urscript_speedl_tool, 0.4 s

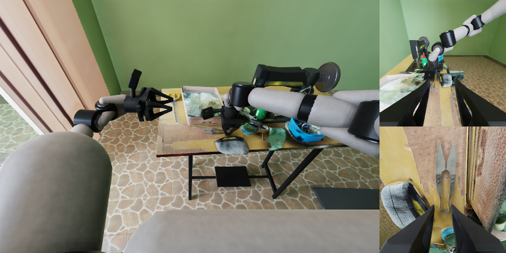R 158 512 472, 0 100 -1, 7 1 100, 31. L -64 338 426, 100 0 0, 0 -1 -100, 45. Base. Camera 527, 0 72 70, 100 0 0

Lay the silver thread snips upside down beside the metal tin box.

speedl(in_tool([-0.001, 0.002, 0.008, -0.01, -0.01, 0.00]), a=5) # right
rq_move(255) # right
speedl(in_tool([0.000, 0.000, 0.000, 0.00, 0.00, 0.00]), a=5) # left
rq_move(125) # left
set_base([0.000, 0.000, 0.000])
